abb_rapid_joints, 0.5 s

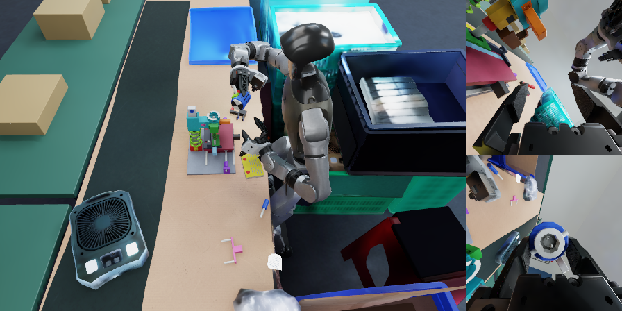R joints -51 -66 20 -21 -5 -48 29, 199 3 292, 2 98 -20, -26 19 94, 46. L joints -2 40 -53 -21 -76 -8 -28, 163 -41 122, 42 -88 22, -54 -5 84, 69. Camera 260 737 948, -3 -61 -79, -100 5 0
T_ROB_R: MoveAbsJ [-51.1,-65.9,20.4,-21.1,-4.6,-47.6,28.6], vmax, fine, tool0;
T_ROB_R: g_MoveTo 45.8;
T_ROB_L: MoveAbsJ [-1.6,40.5,-53.0,-21.0,-75.8,-8.4,-28.4], vmax, fine, tool0;
T_ROB_L: g_MoveTo 69.3;

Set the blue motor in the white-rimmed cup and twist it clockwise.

T_ROB_R: MoveAbsJ [-47.3,-65.4,16.0,-27.8,-17.6,-51.8,26.8], vmax, fine, tool0;
T_ROB_R: g_MoveTo 1.3;
T_ROB_L: g_MoveTo 70.0;
